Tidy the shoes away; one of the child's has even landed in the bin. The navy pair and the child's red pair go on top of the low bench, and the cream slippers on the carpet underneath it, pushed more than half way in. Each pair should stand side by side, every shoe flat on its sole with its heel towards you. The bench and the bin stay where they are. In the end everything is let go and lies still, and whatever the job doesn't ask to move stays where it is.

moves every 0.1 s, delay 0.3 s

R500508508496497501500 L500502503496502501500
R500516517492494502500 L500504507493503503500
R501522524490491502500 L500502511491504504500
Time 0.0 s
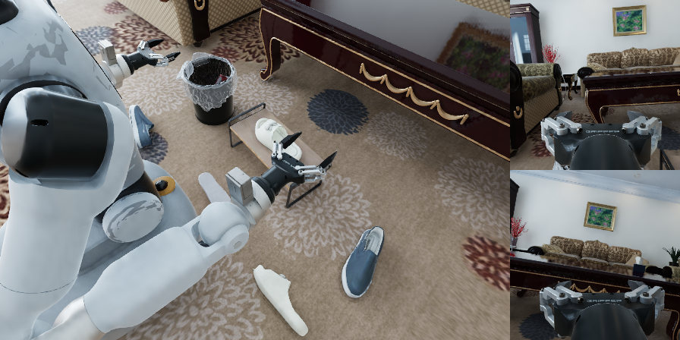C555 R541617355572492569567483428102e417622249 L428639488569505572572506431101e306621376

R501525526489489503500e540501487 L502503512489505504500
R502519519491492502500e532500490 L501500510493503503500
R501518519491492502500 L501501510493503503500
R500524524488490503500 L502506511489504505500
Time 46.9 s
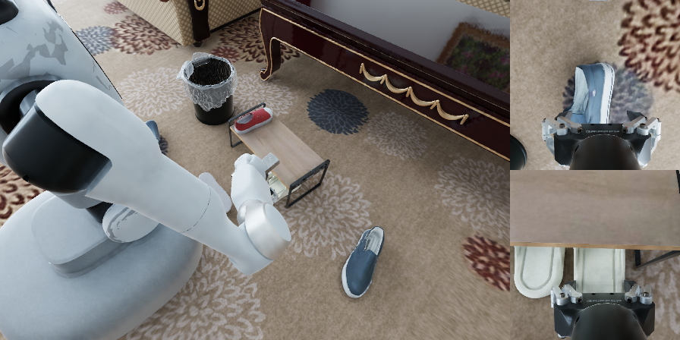C555 R519745391524595521562501422080e502629298 L377722442498597524402503478100e329581458

R506503505
R504502505
R504503505
R504505504
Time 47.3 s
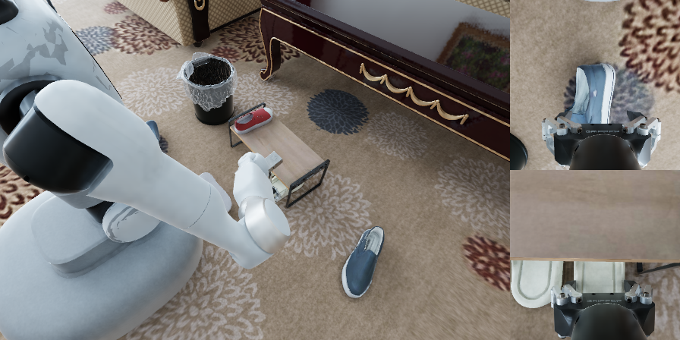C555 R521746393524595521562501421080e502629301 L377722441498597524403504478100e328581458

R504505503
R502503502
Le496503497
Le496503497
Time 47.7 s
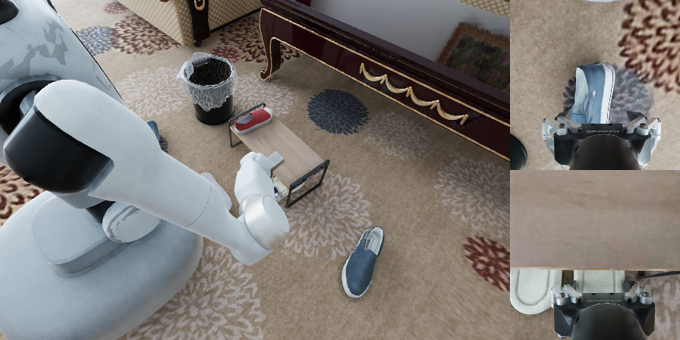C555 R523748395524595521562502421080e502629303 L376722441498597524403503478100e328581458

R499500502
hold
hold
hold
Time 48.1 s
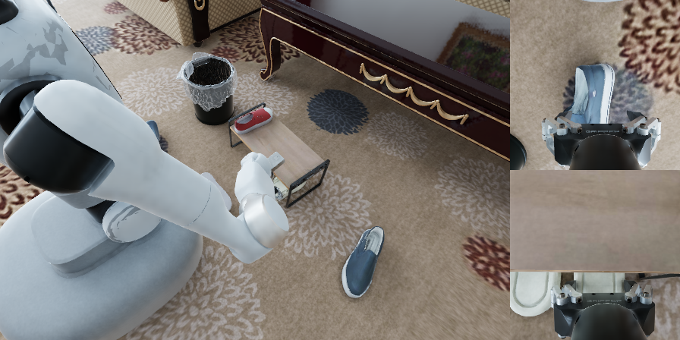C555 R523748395524595521562501421080e502629303 L376722441498597524403503478100e327581457

hold
hold
hold
L498507503499505501500
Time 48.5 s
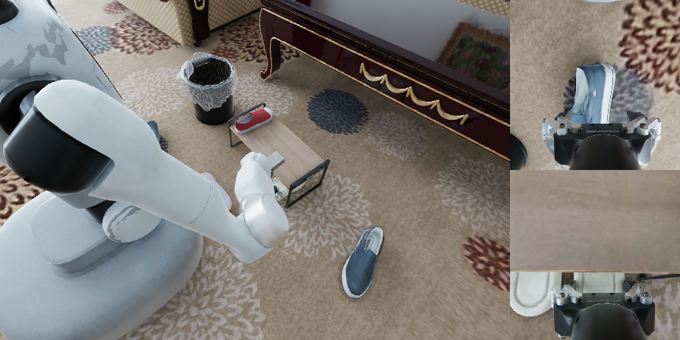C555 R523748395524595521562501421080e501630304 L377722441498597524403504478100e327581457

L496514505499510502500
L492521510499513502500
L491525511498516502500
L485521512499511502500
